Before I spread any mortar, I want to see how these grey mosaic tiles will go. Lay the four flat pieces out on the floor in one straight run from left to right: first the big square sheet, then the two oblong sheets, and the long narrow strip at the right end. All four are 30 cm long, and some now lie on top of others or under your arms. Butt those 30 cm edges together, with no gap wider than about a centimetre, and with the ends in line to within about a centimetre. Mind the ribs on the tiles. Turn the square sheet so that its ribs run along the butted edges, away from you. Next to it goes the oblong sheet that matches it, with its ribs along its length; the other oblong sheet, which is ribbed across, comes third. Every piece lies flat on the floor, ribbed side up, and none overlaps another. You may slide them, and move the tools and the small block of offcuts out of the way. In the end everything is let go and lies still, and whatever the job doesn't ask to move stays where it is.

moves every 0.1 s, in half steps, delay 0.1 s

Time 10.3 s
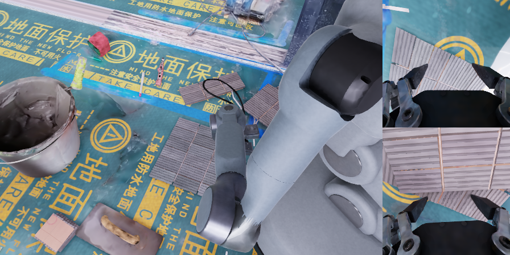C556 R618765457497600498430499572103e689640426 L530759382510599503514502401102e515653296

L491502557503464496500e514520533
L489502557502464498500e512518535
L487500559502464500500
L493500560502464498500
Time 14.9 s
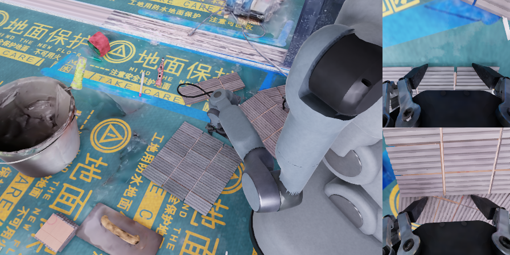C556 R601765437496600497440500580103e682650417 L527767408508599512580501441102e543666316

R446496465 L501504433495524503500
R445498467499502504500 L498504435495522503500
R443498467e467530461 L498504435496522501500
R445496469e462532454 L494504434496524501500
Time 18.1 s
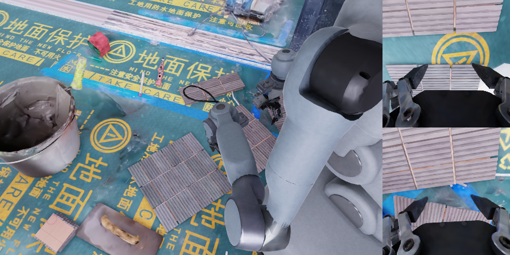C556 R572762439495600498448499586103e655665403 L523759383505600504556500417102e529657293

R498510487500490500500 L482478497506500491500
R495522475500480500500 L466456496512500482500
R500528478498486498500 L443446491514498482500
R502524490 L449446492514498482500
R491512492 L451446489514500482500e450462466
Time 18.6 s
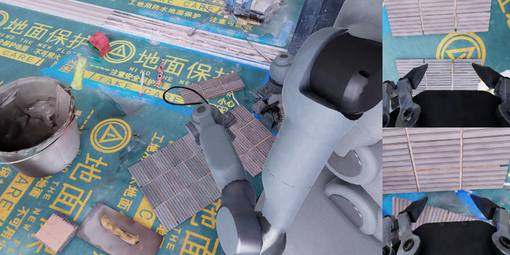C556 R571766435495600497441500581103e654665403 L518750382519597512556500417102e525654289

R481506482 L451446489514500482500e443456469
R473502470500506502500 L445448487511500484500
R470502464499512504500 L451448489512498482500
R466502457495512503500 L449450488512498482500
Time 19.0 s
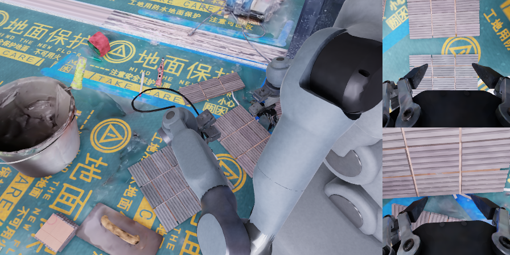C556 R566767432494600498445499584103e650666401 L509737381535591523555500417102e514645283

R463502460495510503500 L448450486514498482500e447454480
R459502472497502504500 L449450488514498482500e438446482
R455502477497494504500 L447454482509500483500
R461502482497492504500 L469476490504500491500
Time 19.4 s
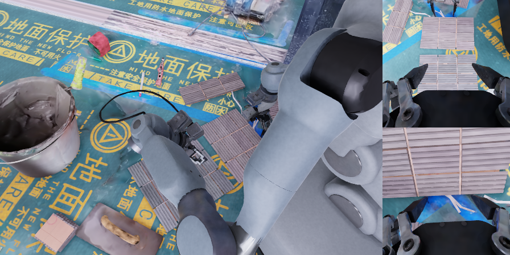C556 R558767426492600495447500585103e646667398 L501726379548582532555500417102e506638280

R466500485497492504500 L480494498e470472496
R476502485 Le469468494
R481502484 L499502496
R488502488
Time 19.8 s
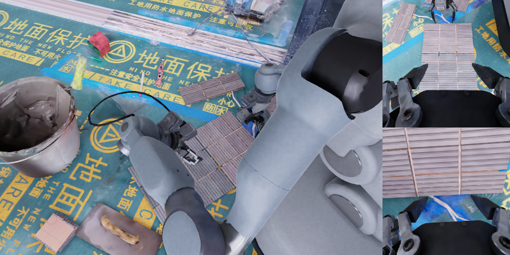C556 R552766423490599494444499583103e642667398 L498725378547582532556500417102e502634279

R494500491
R501498496 Le478476498
R506494499 Le474472497
R521472508 L499502496
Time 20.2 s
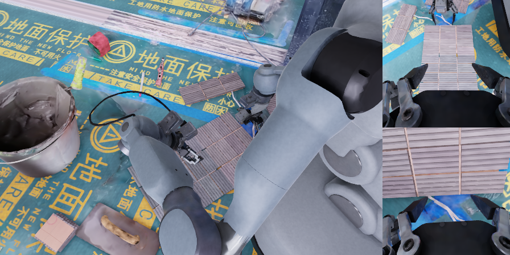C556 R552766423490599494444499583103e643667399 L498725379547582532556500417102e500632279

R535454517500502500500e547494519
R538446524500504500500e551492520
R548466526502506500500 Le482480499
R560488528502508498500 Le480478498
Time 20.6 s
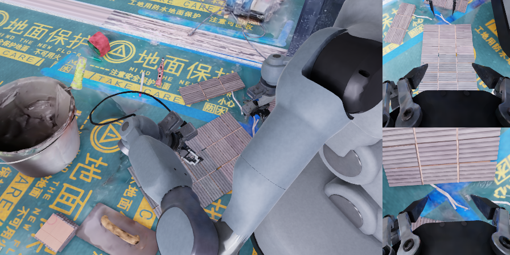C556 R559757428490599494446499584103e651666401 L499725379547582532556500417102e499631279

R574502528501508496500
R547502519
R547502519500504500500
R557502523500506500500
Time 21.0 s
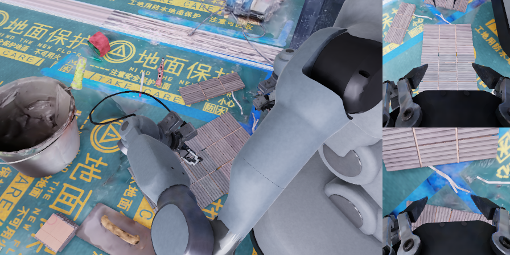C556 R570757432490599495450500586103e659664401 L499725379547582532556500417102e497629279

R573504534501508496500e540490483
R547502521e520496479
R545502519500506498500 Le490488500
R559502523500506498500 Le490488500
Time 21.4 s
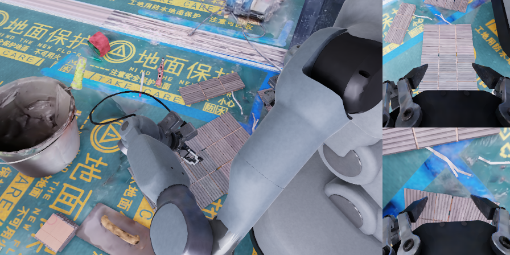C556 R581757438491600496454500589103e665663399 L498725379547582532556500417102e497628279

R573502532500508498500
R549502522
R547502519500504498500
R557502523500506498500e523492484
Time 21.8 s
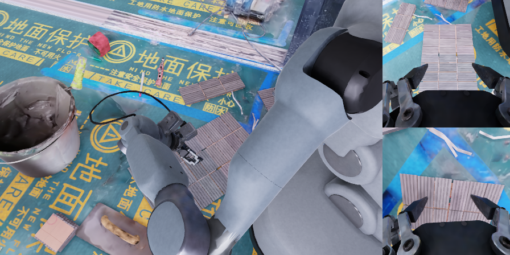C556 R591758443492600496457500590103e671660398 L498725379547582532556500417102e496627279

R575502535503508496500e530488483
R549502520
R549502520500504498500
R557502523500506500500
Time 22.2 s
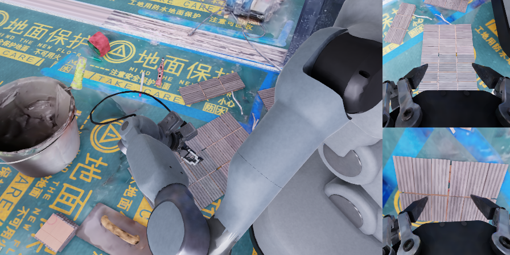C556 R601758448493600497461500592103e676659396 L498725379547582532556500417102e496627279

R575504533501508496500
R551504520
R549502520500504498500
R557502523500506500500
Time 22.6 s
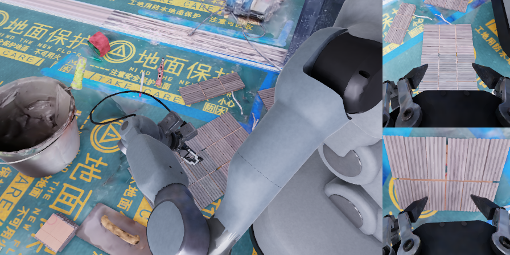C556 R612758453493600498465499594103e681656396 L498725379547582532556500417102e495627279

R568504529501508496500 Le492492500
R553504520501506496500 Le492492500
R538512513
R531518510498504500500
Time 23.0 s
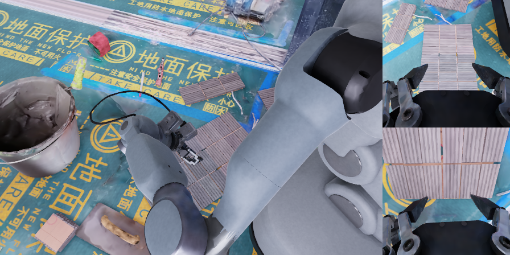C556 R622758458494600499468499595103e684654396 L498725379547582532556500417102e495626279

R529518508
R525514507
R519512506500502498500
R518512503
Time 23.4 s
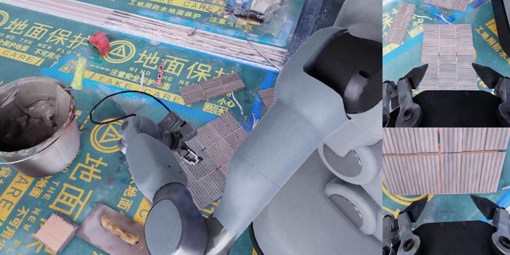C556 R626761460494600499470500595103e685654396 L498725379547582532556500417102e495626279

R516512503
R516510503
R516510503500502498500e507494507
R511506504
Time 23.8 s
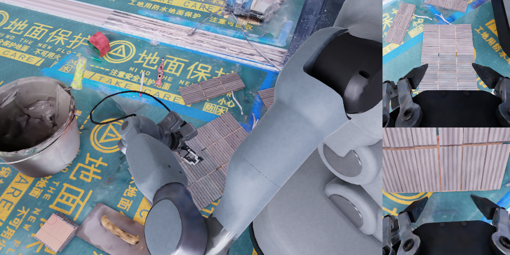C556 R628763461494600499471499596103e685653397 L498725379547582532556500417102e495626279

R508504500
hold
R504502499
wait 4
R500508498
R500516498500502500500
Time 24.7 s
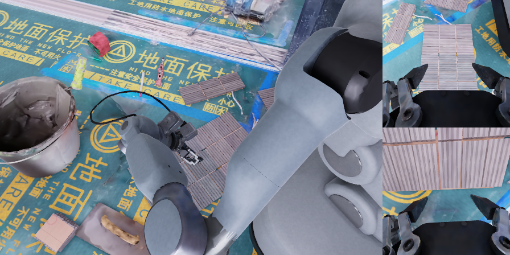C556 R630764461495600499471499596103e685653397 L498725379547582532556500417102e495626279

R500518498
R498514498
R484508497
R471502492
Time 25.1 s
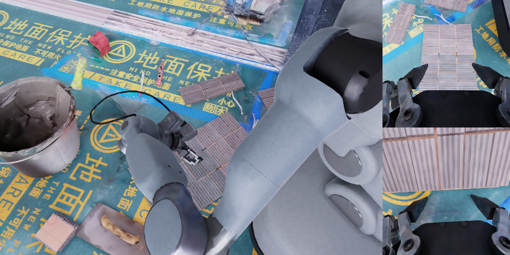C556 R629767461495600499472500596103e684654398 L498725379547582532556500417102e495626279

R458500498500488502500
R451498503500480502500
R444498504499476504500
R443500499499476504500
